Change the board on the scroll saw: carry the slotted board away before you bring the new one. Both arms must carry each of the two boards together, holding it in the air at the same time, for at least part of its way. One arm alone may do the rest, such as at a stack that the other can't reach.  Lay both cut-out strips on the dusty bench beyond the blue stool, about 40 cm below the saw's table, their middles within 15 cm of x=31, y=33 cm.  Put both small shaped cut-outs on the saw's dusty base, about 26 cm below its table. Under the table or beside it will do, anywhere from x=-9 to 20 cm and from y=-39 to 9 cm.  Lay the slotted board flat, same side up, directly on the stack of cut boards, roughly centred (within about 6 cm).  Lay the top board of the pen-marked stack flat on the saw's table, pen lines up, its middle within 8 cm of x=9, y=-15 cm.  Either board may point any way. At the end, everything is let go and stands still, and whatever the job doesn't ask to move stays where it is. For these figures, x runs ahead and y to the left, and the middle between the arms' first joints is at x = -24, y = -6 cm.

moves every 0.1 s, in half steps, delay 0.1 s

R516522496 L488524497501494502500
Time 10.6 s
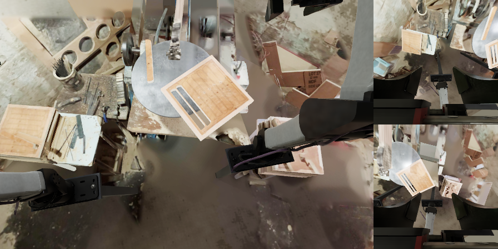C574 R557602340492587548598500518087 L387605311493590543599500515087

R532542489 L477546494501488502500
R554572483504498501500 L459578490505480505500
R563580479512494501500 L442582492514470510500
R566584482520488503500 L432584493521466516500
R566582492522484501500 L427582502524464518500
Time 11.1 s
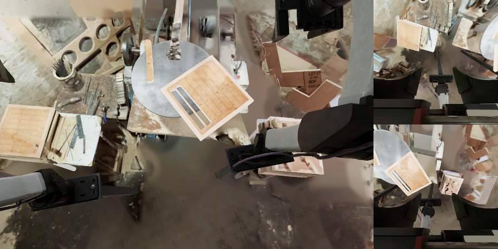C574 R566616336494590542599500513087 L384620308492593537598500521087

R566584500525482500500 L423582510524464518500
R567588504523480500500 L420582513524464518500
R565590502523480500500 L418584515524462520495
R565590502525480498500 L417582512526462521495
R560594500525480498494 L417580512525462523492
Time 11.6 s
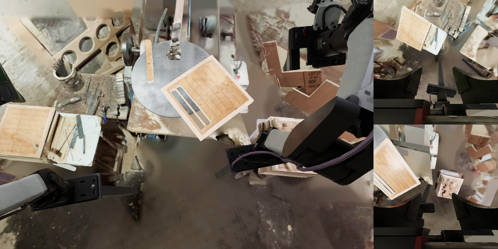C574 R583641328492589545599503513087 L372647303479591536590504543084

R557596502523482498494 L412578513525462523495
R553602503523482498493 L412578515525462525493
R550610504521484499500 L410586513521460522495
R543618500521484499494 L411592511519460521492
R539618500521486497500 L409590510519460521495
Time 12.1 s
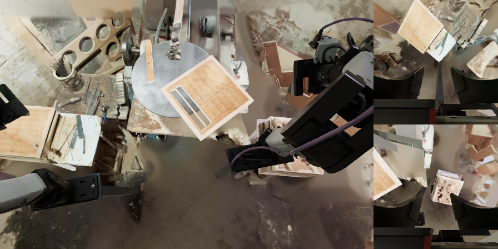C574 R594665322489587548599504516078 L360669300465587534578507562074

R533618500521488497494 L407588510521460524492
R529618501521490497500 L404586511522460526495
R522620501521490497495 L404584511522460526492
R518622500524492496500 L403584511522460526495
R516616502524494496495 L403578511522462526492
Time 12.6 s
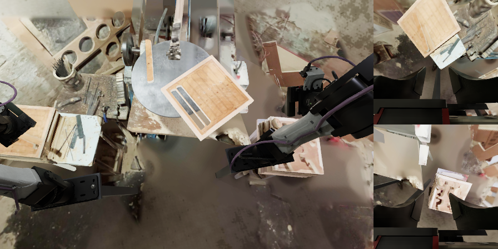C574 R598693316485585550598507517070 L349694297454585526562509578063

R516610504522494493500 L405574507522462528495
R518592509522494493500 L413558509520466528500
R518578511522494493500 L414544516520470528500
R516554512520496493500 L414526522520474526500
R511538513518496494500 L421520519519476523500
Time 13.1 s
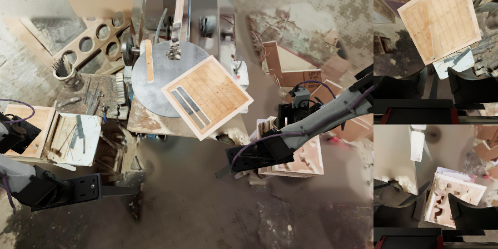C574 R599716312485583554598507517066 L340714294445581519546510588057

R508516516516494496500 L441506514514482518500
R504506516513496499500 L458496510509488515500
R500498515512496503500 L467486508507490512500
R495498513509496504500 L471488509506492510500
R491498510509496506500 L474490506506492510500
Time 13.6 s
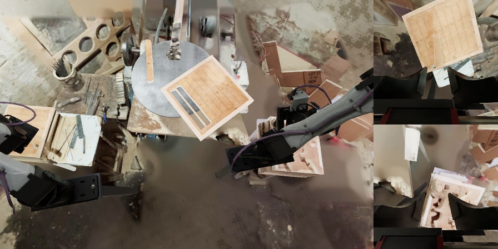C574 R601719313488582557598502518066 L335717295440578519540508591057

R489498510509496506500 L476490506504494509500
R489500510508498508500 L476492504504494507500
R489500510506498508500 L479492503504494507500
R490500508506498508500 L478492505504494507500
R490500508506498508500 L479492503504494507500
R490500508506498508500 L481494503502494507500
R490500508506498508500 L481494503502494507500
R490498508506498508500 L481494503502494507500
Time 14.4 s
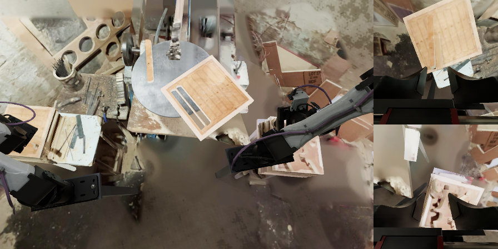C574 R601719313488581557598501519066 L334717296439577520539508592057

R490498508507498506500 L481494503502494507500
R492498506505498505500 L481494503502494507500
R491500504 L483494504503496505500
R493500502 L485496502503496505500
R494500500 L487496503503496505500
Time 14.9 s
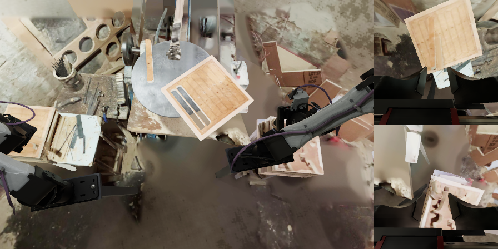C574 R601719314487580559598502519066 L333716296438576519539508592057

R494500500 L487496503503496505500
R492500500 L487498503503496503500
R491500502 L487498501
R491500502 L487498501
R491500502 L487498501
R491500502 L487498501
R492500500 L487498501
R492500500 L489498501
R492500498 L493498502
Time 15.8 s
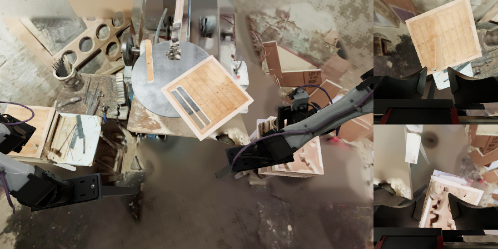C574 R601719314487579560598502519066 L332716296437575519538507592057

R492502498
R492502498
R492502498
R492500498
R492500498
R493524502497496505500 L487514495498496501500
R496548507496494509500 L476528488496494499500
R495560511495492511500 L469544484496492499500
R492556515496490509500 L467548484495492497500
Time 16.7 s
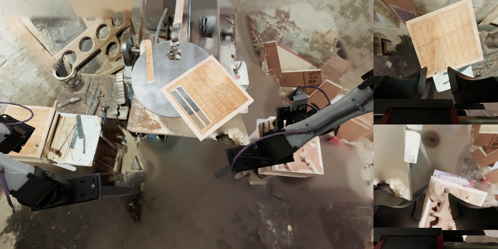C574 R602722315485579559598504520066 L330718296436575519536507593057

R489532512497490505500 L480532489
R485524511497492505500 L486524497
R484524506497492505500 L495524497
R484526504497494505500 L495532497495500497500
R485522500497496505500 L497532497495500497500
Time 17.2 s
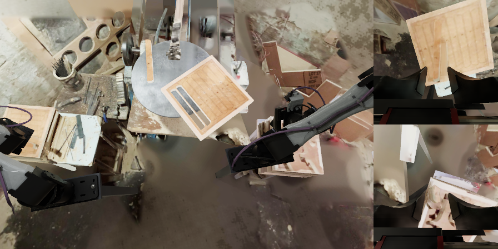C574 R602731317479580556597508524066 L324726295436576515532508595057

R488516499499496506500 L497524497
R492512500 L501520494
R494504500 L504516493495502497500
R492498500500498500500 L504512493
R492494500 L501508496
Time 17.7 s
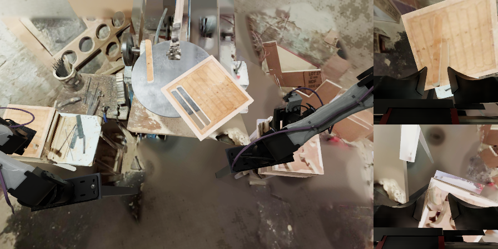C574 R601733317478580556596510524065 L324730295437577514531509595057

R492494500 L503502495
R492494500 L506494493
R492494500500498500460 L506494493496502499460
R492494500500498500460 L506496493496502499460
R492496500500498500460 L506496493496502499460
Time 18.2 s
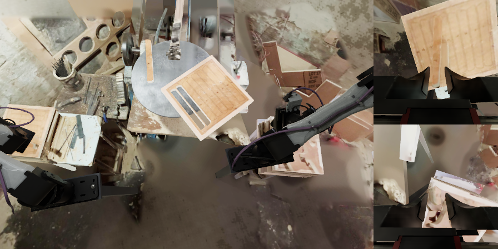C574 R601733317478580556596510524042 L323730295437576514531508595031

R492496500500498500468 L506496493496502499480
R492496500500498500468 L506496493496502499481
R492496500500498500468 L506496493497502497481
R492494500 L506496493
R492496500 L506496493
R496496501 L506496493
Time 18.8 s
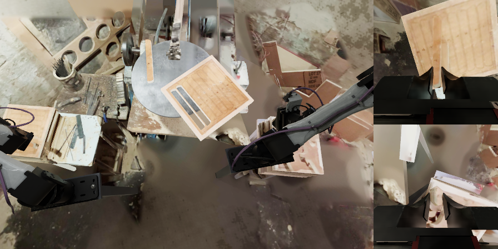C574 R601733317478580556596510525033 L323730295437576514531509595021

R498496501 L506496493
R496496501 L506496493
R496496501 L505496495
R496496501 L505496497
R496496499 L502498500
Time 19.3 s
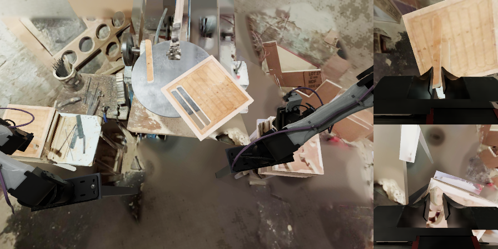C574 R601733317478580556596509525033 L324730294437577513532510594021

R496496499
R496496499 L501498502
R498496500 L501498502
R498496500
R498496500
R498496500
R498496500
R500496500
R501496502
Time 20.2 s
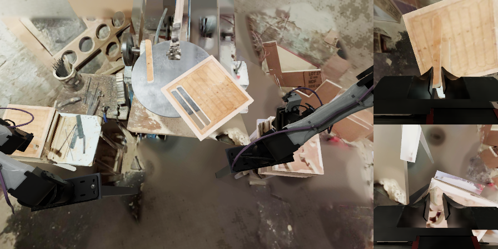C574 R601733317477580556596510525033 L324730294438577513532510594021

R503496503
R503496503
R503496503
R503496503
R503496503
R503496503
R503496503
R504496501
R504496501
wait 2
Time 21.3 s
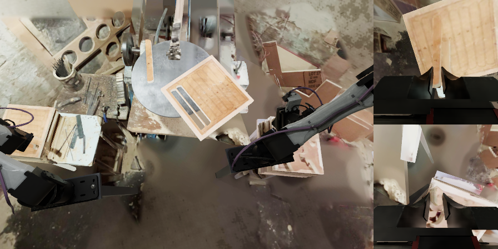C574 R600732317477580556596510525033 L324729294438577513532510594021

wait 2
R502476500501500496490 L504474507
R504454501504500493490 L510448511
R487438519502494499490 L530420528502508500490
R472438536500488506490 L548408547502514500490
R443464548490480524490 L577432571500528498490
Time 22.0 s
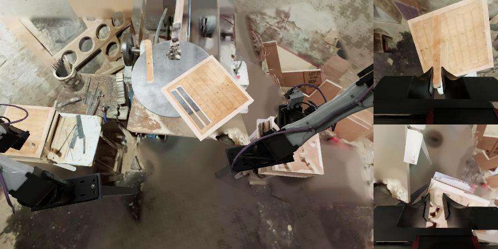C574 R601725319480579558596505528033 L325720296438577514534510594021

R424486547483480537490 L598462578500538494490
R419502544474484545490 L609492575498544491490
R415506536469486548490 L613506569496546491490
R403512525461486548490 L605504574498550491490
R392516512456486551490 L599500581500552494490
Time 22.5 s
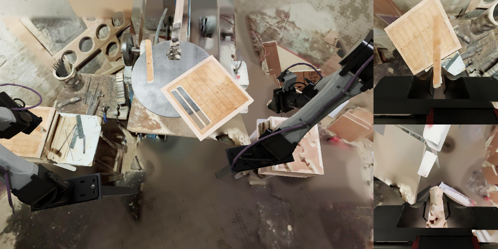C574 R591719333460578548588517545033 L344713312446579530557508582021

R384514504453482546490 L596504586501552496490
R384510502452480542490 L598508588503552497490
R385508498456474534490 L595520600503554497490
R386508494461470532490 L594532604503552497490
R394512486469466525490 L592556601501550496490
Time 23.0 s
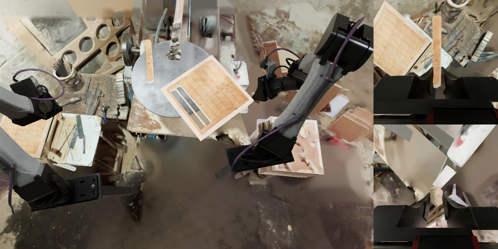C574 R573720342439576525572540557033 L363713329462580547581505558021

R403516482477464519490 L594578587495548495490
R419520480486462513490 L587594581495544497490
R431524481496462509490 L579600581494542499490
R442528484504462507490 L569610579496536501490
R448532485509462506490 L562618575496534501490
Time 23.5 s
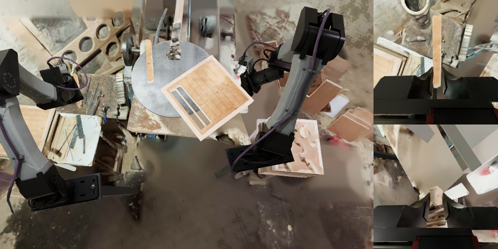C574 R556721345432573506553544572033 L379725349478580556594504533021

R453538488511460505490 L553628567496530501490
R456542495516460504490 L549634562494526500490
R459548498518460502490 L546638555493524502490
R461552500520460503490 L547642551493524502490
R466560506522462501490 L544640538493522502490
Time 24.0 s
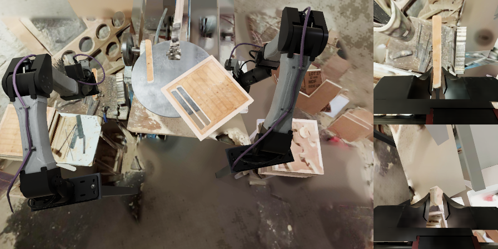C574 R547725345431572496531535588033 L387746367485579559598505518021

R471564507525464500490 L539640524491520502490
R478564507523468500490 L530628503492514500490
R484564506521472499490 L523618491492510500490
R490562508519476499490 L519600480492508500490
R492560506517478496490 L517586480492508500490
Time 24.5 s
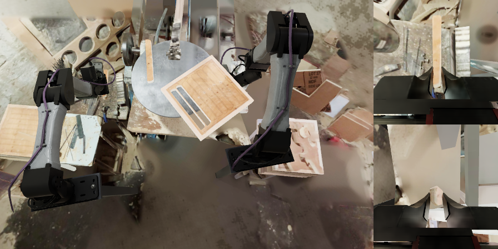C574 R542732347432573493511520597033 L391766376488579560599506511021

R493558504516480496490 L518576478494506499490
R493560502516480496490 L517574480494506499490
R496556499512482495490 L518570478494506499490
R501552496508486494490 L517570473494506499490
R503542495503490495490 L518558469494506499490
